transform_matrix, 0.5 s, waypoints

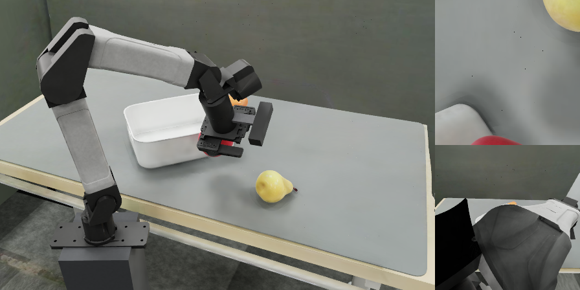R 194 -244 110, 43 -23 -87, -82 31 -49, 66. Camera -660 -248 666, 83 0 -56, 0 -100 -1
matrix: -0.386 -0.816 0.430 0.194 -0.921 0.314 -0.231 -0.244 0.054 -0.485 -0.873 0.110; gripper: 0.066

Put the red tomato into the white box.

matrix: 0.207 -0.832 0.514 0.252 -0.942 -0.312 -0.126 -0.255 0.265 -0.458 -0.848 0.182; gripper: 0.026
